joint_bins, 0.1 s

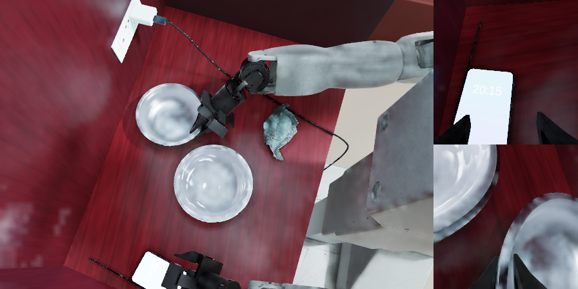R joints 9 -18 17 105 39 -7 46, 490 -49 38, 51 60 -61, 84 -20 51, 13. L joints -27 2 9 -121 -5 42 17, 433 279 75, 78 -7 -62, -9 -100 0, 59. Camera 355 227 835, 9 -30 -95, -96 -27 0

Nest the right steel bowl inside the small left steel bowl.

128 129 128 129 128 127 128 0 128 128 128 128 128 128 128 170
